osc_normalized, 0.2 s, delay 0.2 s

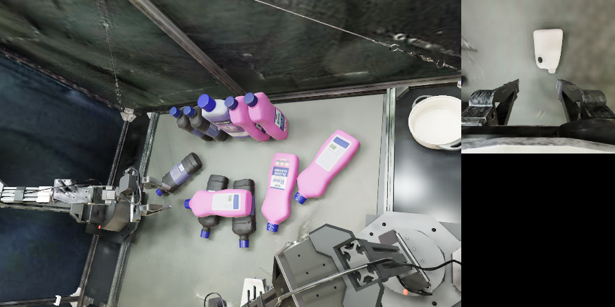R -151 -190 54, 15 6 -99, -98 -12 -15, 54. L 73 185 102, 17 -64 -75, 93 36 -10, 54. Camera 0 -500 823, 24 54 -81, 16 -84 -51

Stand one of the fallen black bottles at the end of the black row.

[0.000, 0.000, 0.000, 0.000, 0.000, 0.000, -1.00, 0.023, 0.159, -0.040, 0.113, 0.040, 0.096, -1.00]
